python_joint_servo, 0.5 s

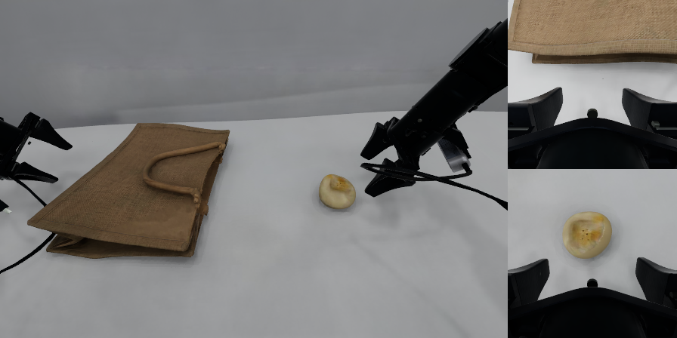R joints -3 124 -67 46 39 70, 385 -196 78, 11 46 -88, 97 -26 -2, 100. L joints 32 140 -100 -38 61 -32, 453 443 83, 29 -47 -84, -95 0 -33, 77. Camera 19 8 393, 77 3 -63, -1 -100 -5
right.servo_j([-0.059, 2.162, -1.165, 0.808, 0.676, 1.213])
right.gripper.move(0.100)
left.servo_j([0.562, 2.444, -1.744, -0.670, 1.072, -0.557])
left.gripper.move(0.077)

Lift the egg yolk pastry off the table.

right.servo_j([0.014, 2.229, -1.164, 0.897, 0.600, 1.176])
left.servo_j([0.544, 2.464, -1.678, -0.705, 1.000, -0.509])
left.gripper.move(0.075)
